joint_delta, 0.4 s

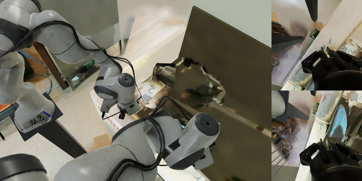R joints -9 -22 -2 -160 -2 137 58, 359 -388 162, 0 0 -100, 93 36 0, 22. L joints -31 20 -14 -136 9 149 -1, 333 -22 16, -6 8 -99, 80 60 0, 21. Camera 98 -395 972, 35 39 -85, 74 -67 -1

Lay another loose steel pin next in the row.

R500500500500500500500499 L538472497542492436540499
